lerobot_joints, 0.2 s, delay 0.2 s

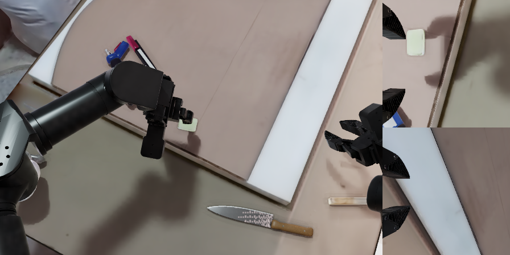R joints -16 -39 0 -110 8 62 58, 541 -352 141, 58 31 -75, 59 -80 13, 43. L joints -92 29 -100 -74 -33 -44 -58, 549 108 131, 25 -2 -97, 11 99 1, 77. Camera 155 15 1042, 37 3 -93, 9 -100 0
{"right_j1.pos": -16.4, "right_j2.pos": -38.6, "right_j3.pos": 0.0, "right_j4.pos": -110.4, "right_j5.pos": 8.4, "right_j6.pos": 62.5, "right_j7.pos": 58.4, "right_grip.pos": 41, "left_j1.pos": -92.1, "left_j2.pos": 28.9, "left_j3.pos": -99.5, "left_j4.pos": -73.8, "left_j5.pos": -32.9, "left_j6.pos": -44.2, "left_j7.pos": -58.4, "left_grip.pos": 73}

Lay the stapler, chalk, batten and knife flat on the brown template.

{"right_j1.pos": -15.4, "right_j2.pos": -50.5, "right_j3.pos": 6.2, "right_j4.pos": -106.5, "right_j5.pos": 8.3, "right_j6.pos": 50.4, "right_j7.pos": 67.2, "right_grip.pos": 41, "left_j1.pos": -94.5, "left_j2.pos": 38.5, "left_j3.pos": -99.1, "left_j4.pos": -79.7, "left_j5.pos": -33.7, "left_j6.pos": -47.8, "left_j7.pos": -57.8, "left_grip.pos": 73}
